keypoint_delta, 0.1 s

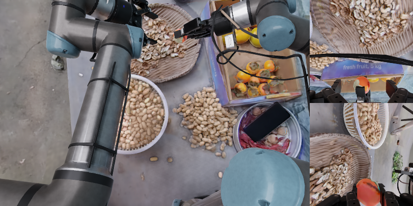R 134 681 321, -82 57 -8, -56 -81 -17, 38. L 48 654 324, 78 62 -3, 4 0 100, 81. Camera 884, 7 99 14, 100 -7 0

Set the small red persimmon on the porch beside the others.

R460511487460446517505503538 L533523497501498504501499495
